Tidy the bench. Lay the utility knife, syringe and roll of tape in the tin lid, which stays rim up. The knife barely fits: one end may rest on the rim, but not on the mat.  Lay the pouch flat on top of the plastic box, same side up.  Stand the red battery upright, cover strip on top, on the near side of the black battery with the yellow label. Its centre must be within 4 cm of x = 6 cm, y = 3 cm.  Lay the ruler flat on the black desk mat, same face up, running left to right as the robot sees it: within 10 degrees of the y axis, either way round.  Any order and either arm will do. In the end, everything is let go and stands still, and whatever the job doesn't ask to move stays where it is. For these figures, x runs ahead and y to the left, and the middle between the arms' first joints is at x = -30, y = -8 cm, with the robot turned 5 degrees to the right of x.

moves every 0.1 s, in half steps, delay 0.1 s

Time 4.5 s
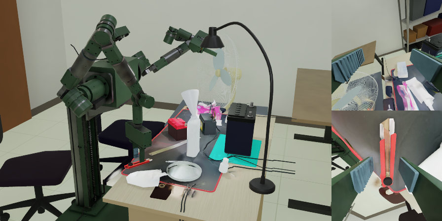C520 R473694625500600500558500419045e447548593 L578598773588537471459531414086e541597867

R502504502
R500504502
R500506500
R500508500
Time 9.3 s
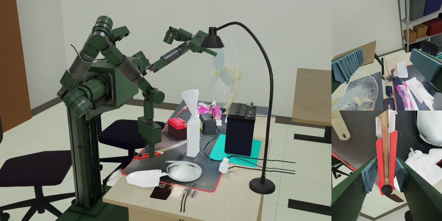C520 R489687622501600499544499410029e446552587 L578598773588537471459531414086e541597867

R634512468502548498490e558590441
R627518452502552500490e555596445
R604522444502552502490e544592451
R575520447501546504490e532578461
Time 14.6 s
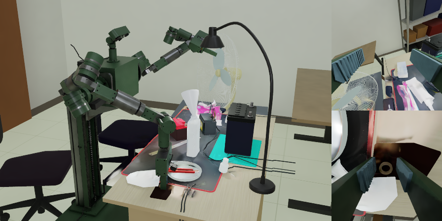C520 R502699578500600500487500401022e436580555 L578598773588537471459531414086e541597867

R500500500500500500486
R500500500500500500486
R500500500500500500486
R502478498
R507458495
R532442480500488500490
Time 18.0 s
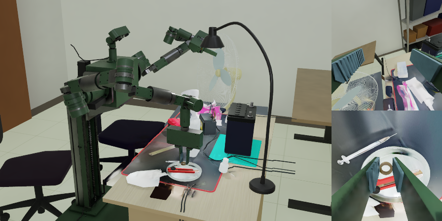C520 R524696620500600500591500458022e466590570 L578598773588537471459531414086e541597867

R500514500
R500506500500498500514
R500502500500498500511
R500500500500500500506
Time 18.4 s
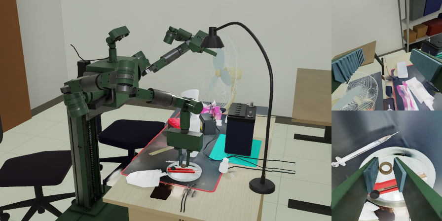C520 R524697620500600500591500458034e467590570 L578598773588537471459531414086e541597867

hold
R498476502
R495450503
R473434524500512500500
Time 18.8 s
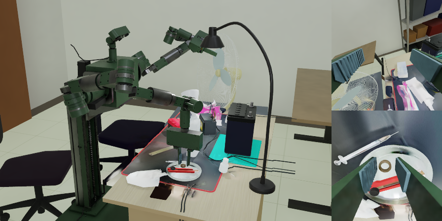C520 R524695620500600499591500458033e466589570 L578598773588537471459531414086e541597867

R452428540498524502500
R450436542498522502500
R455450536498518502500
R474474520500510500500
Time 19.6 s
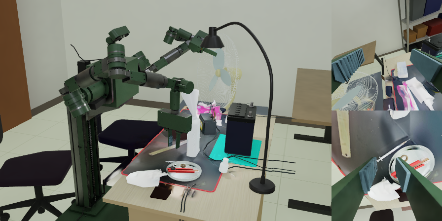C520 R512679629498600499582501443033e461577573 L578598773588537471459531414086e541597867

Re502500502
R502502498498502500500e502498502
R503506494494506497500e503498505
R502508490493510495500e502498502
R503510486493510493500e500496502
R505512485491512492500e501494504
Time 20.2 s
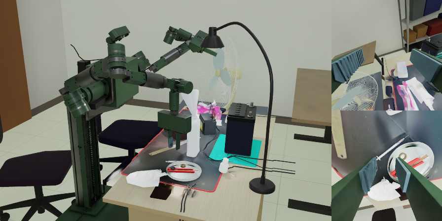C520 R513681627502600495578495438033e461577574 L578598773588537471459531414086e541597867

R505514483490516490500e503494507
R507516483490518488500e501494506
R508514481490518486500e501492506
R510514479491518484500e499490508
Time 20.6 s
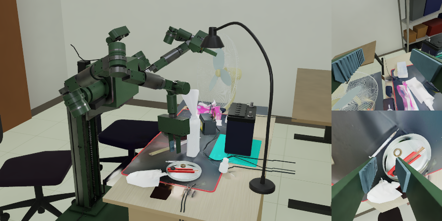C520 R514683624508599488569486429033e461575575 L578598773588537471459531414086e541597867

R510514479491518482500e501490508
R510512481491520480500e501490508
R511510484494520479500e501490508
R511510486496518477500e501490508
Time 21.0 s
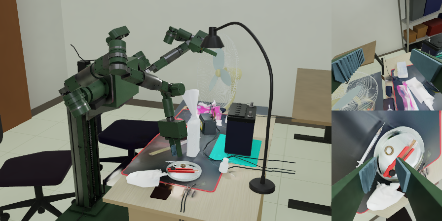C520 R517686620519596480554472421033e461573576 L578598773588537471459531414086e541597867

R510508488496518477500e500490510
R510506492500518476500e502490511
R511506496502516476500e500488510
R509506498504514476500e500488510
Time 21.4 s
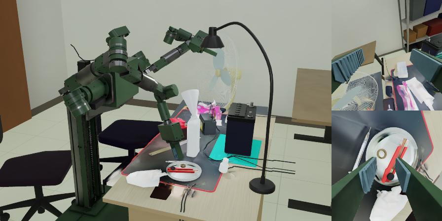C520 R519688617533591475536464414033e461571578 L578598773588537471459531414086e541597867

R506504501506514477500e500488510
R503502505510514477500e500488510
R502502509512512480500e500488510
R500504510511510482500e500490510
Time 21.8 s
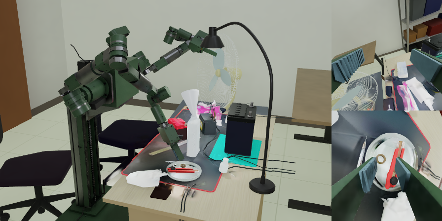C520 R520689618545586476520465409033e461569580 L578598773588537471459531414086e541597867

R497502514513510482500e502490511
R495502517515508484500e500490510
R492502519517506487500e498490510
R490504521516506489500e498490510
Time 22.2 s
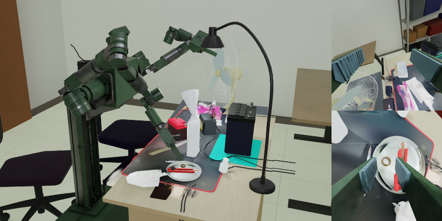C520 R519689621554582482508473404033e461567582 L578598773588537471459531414086e541597867

R488504520516506489500e500492510
R488502520518504491500e499492508
R486502520517504495500e497490508
R485502517515504497500e501492508
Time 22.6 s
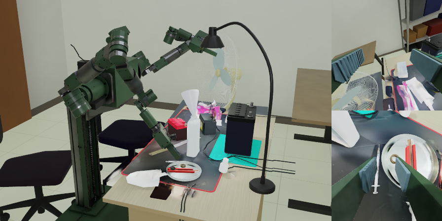C520 R517690625560580490502486401033e461565584 L578598773588537471459531414086e541597867

R487504518513504496500e501494508
R487504516511502496500e503496507
R487502514511500498500e499496504
R490502510508502499500e497496504
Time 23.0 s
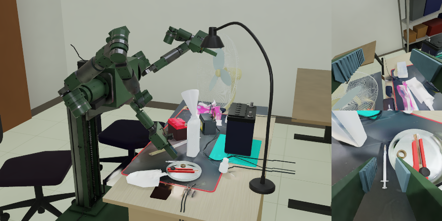C520 R514691629561579496499496400033e461564586 L578598773588537471459531414086e541597867

R493500507e500498502
R495500503502500500500e500498502
Re498498502
hold
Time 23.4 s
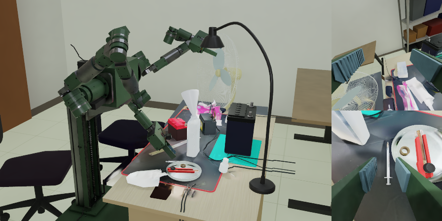C520 R513691630561579498498499400033e461563586 L578598773588537471459531414086e541597867

hold
hold
hold
R502510498500500498486
R505518495502500498486
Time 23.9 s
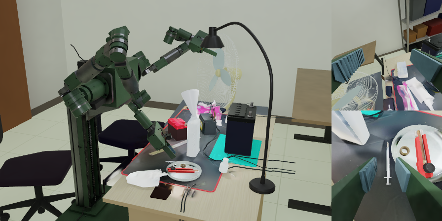C520 R513691630562579499499499400028e461564586 L578598773588537471459531414086e541597867

R501522496
R500522498
R500520500
R500516500
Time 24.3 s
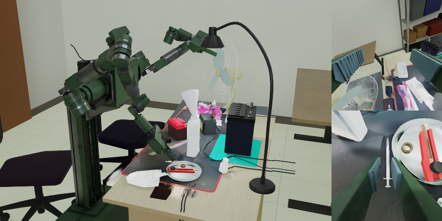C520 R513696630562579500499500400019e464569583 L578598773588537471459531414086e541597867

R500508500500500500481
R500502500500500500481
R500500500500500500495
R500500500500500500495
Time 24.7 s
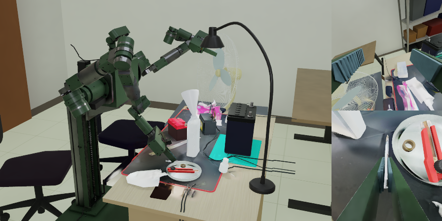C520 R513697630562579500499500400005e464569583 L578598773588537471459531414086e541597867

R500500500500500500495
R499478496
R500456490
R507440463500502500495
R510434435500506500495
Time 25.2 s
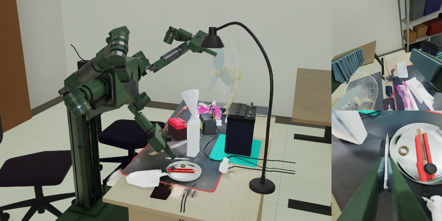C520 R513691628561579500499500400005e458564584 L578598773588537471459531414086e541597867

R512440433498508498495
R509452443500506498495
R504474468
R504490491
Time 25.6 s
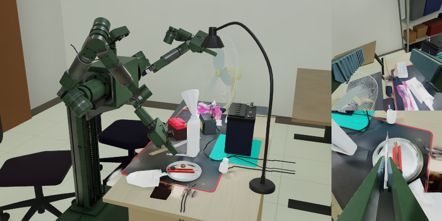C520 R515680615562578497494500400005e443552584 L578598773588537471459531414086e541597867

hold
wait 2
R507514471e499518473
R514546415500504500496e490556421
R507558398500508502496e486568410
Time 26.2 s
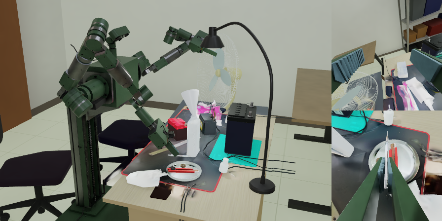C520 R517684607562578496494500400005e441554580 L578598773588537471459531414086e541597867

R498536445500506502496e490538453
R498510489
hold
hold
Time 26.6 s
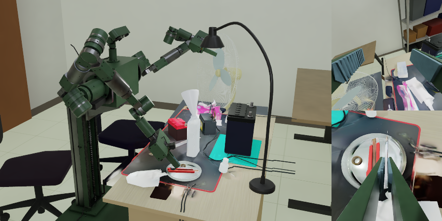C520 R517688600561579495492500400005e440561571 L578598773588537471459531414086e541597867

hold
R504508501
R509514504
R509520504
R508522503
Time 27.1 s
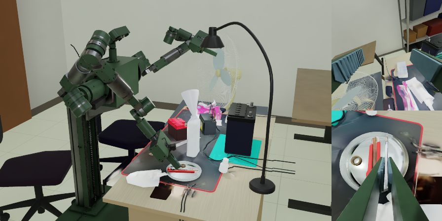C520 R517690601561579495492500400005e442563570 L578598773588537471459531414086e541597867

R504522503
R500520500
R500518500
R500516500
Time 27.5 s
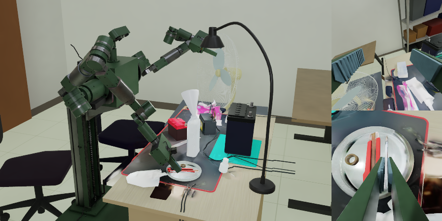C520 R518694601561579495492499400005e445567568 L578598773588537471459531414086e541597867

R500508500500500500514
R500502500500500500513
R500498500500500500508
hold
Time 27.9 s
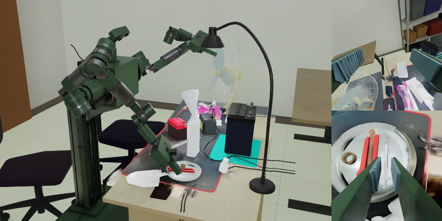C520 R518696601561579495492499400018e445568568 L578598773588537471459531414086e541597867

R500476502
R499454504
R496436532499490504507
R489428559496480509507
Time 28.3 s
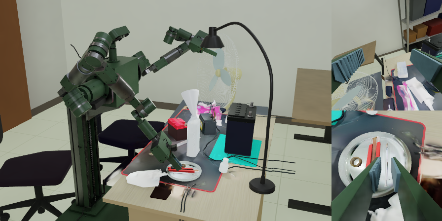C520 R518690603561579495493500400020e443561575 L578598773588537471459531414086e541597867

R488424577494476513512
R487428583493474515509
R486428585494474513511
R487428581492474513508
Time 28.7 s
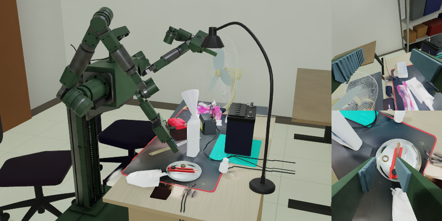C520 R514675620552586504511498401036e441539614 L578598773588537471459531414086e541597867

R488440567492478511508
R488454555492480511506
R495476530497490506500
R501492506e488496500
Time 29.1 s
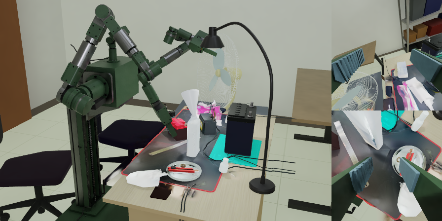C520 R512664633544589508525496403047e437535659 L578598773588537471459531414086e541597867

Re493492482
hold
hold
hold
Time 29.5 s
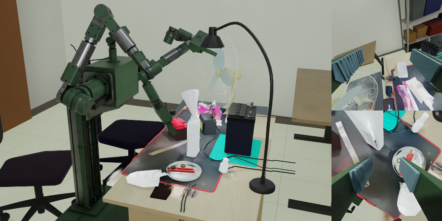C520 R512664633544589508526496404047e436535659 L578598773588537471459531414086e540600869

L520538504504500511500e498516510
L561638521511498539500e492558533
L590760553514496570500e476602563
L577846591512494588500e454624583
L534718567506494554500e466574551
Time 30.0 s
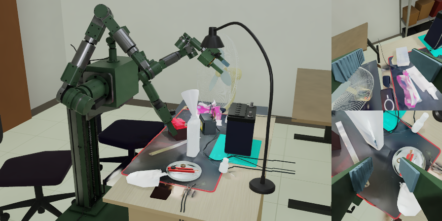C520 R512664633544589508526496404047e436535659 L593645783564573477448518416086e536613877

L504714580501492549500e456564549
L485756601500490557500e440568558
L474712597501486547500e449552545
L485580538499494518500e478520518
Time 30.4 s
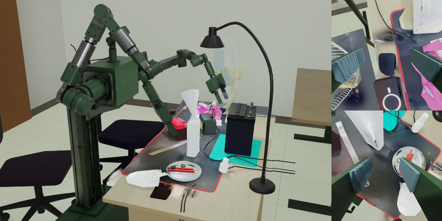C520 R512664633544589508526496404047e436535659 L592685799539590481451503413086e528625887

L497514506
hold
hold
hold
L497508493500506500483
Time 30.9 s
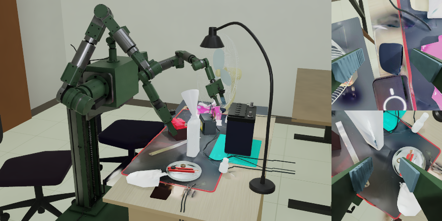C520 R512664633544589508526496404047e436535659 L590691801535592481452500413086e526628889

L494512487500512500483
L494520491500508500494
L497524495
L498522500
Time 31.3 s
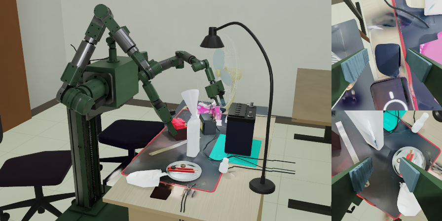C520 R512664633544589508526496404047e435535659 L590693800535591479447500415069e526628889

L500518500
L500510500500500500460
L500504500500500500460
L500500500500500500473
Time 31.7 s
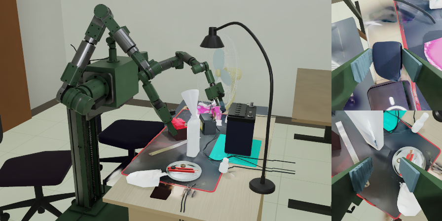C520 R512664633544589508526496404047e435535659 L590696799535591479447500415042e526629888

L500500500500500500485
L500500500500500500485
L500500500500500500485
L500480500
L500460500
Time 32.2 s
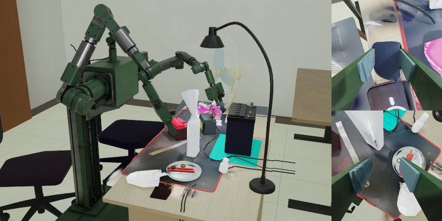C520 R512664633544589508526496404047e435535659 L590696800534592479447500415042e526628888

L500434498
L500418500
L502408500
L502404498
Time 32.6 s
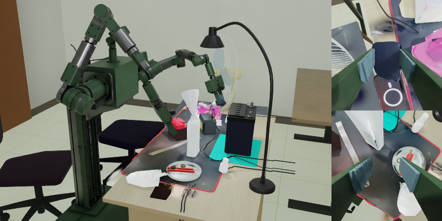C520 R512664633544589508526496404047e435535659 L589682800534592479447500415042e526625888

L500418498500498500490
L500432498
L500464498
L502488498
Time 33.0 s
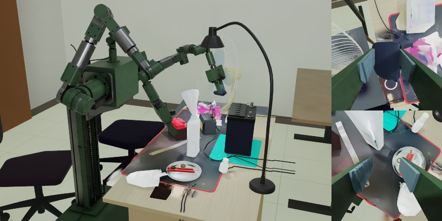C520 R512664633544589508526496404047e435535659 L590667799534592479448500415042e528620886

hold
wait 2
L506504487e510496492
L527510452498500502490e535484466
L549520409e565470433
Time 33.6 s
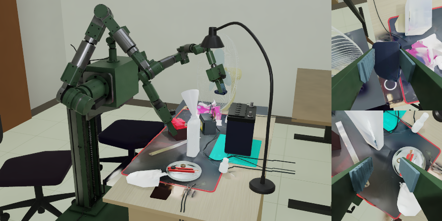C520 R512664633544589508526496404047e435535659 L592667795534592478448499415042e533618881

L561528377500500502490e586460400
L563536357e592456377
L558542350e584460367
L548542362502500498490e567466370
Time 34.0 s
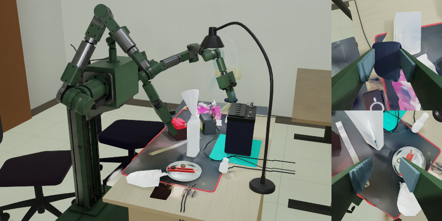C520 R512664633544589508526496404047e435535659 L604673771533592478448498415042e547611864

L535536388503500496490e547476391
L519522430e527486432
L505508472e509494473
L501502494
